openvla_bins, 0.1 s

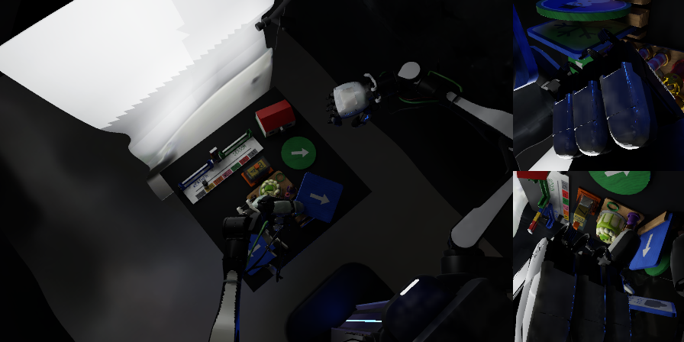R 269 -141 1325, -3 81 58, 100 5 -2, 25, tips 40 97 67, 43 46 72, 23 74 5, 38 72 -9, 49 71 -26. L 122 98 1235, 85 -52 8, -12 -5 99, 6, tips 34 -88 71, 34 -55 72, 17 -76 7, 31 -76 -4, 42 -79 -24. Camera 1392, 0 -28 -96

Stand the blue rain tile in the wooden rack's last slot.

128 128 128 128 128 128 82 128 128 128 128 128 128 128 128 128 128 128 128 128 128 128 129 129 129 134 117 134 0 128 128 128 128 128 128 128 128 128 128 128 128 128 128 128
